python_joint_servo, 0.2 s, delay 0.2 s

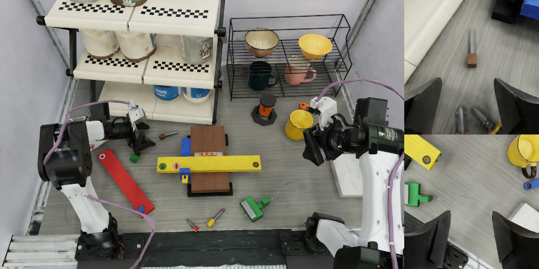R joints -15 56 65 -69 -30 -41, 211 -289 223, 54 38 -75, 57 -82 0, 56. L joints 6 107 54 -7 61 58, 381 212 45, 34 -85 -41, -93 -36 -1, 71. Camera -193 21 953, 53 0 -85, -2 -100 -1
right.servo_j([-0.260, 0.981, 1.135, -1.212, -0.520, -0.717])
right.gripper.move(0.056)
left.servo_j([0.107, 1.873, 0.941, -0.122, 1.068, 1.016])
left.gripper.move(0.071)

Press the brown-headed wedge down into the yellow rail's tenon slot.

left.servo_j([0.098, 1.894, 0.953, -0.133, 1.079, 1.019])
left.gripper.move(0.070)
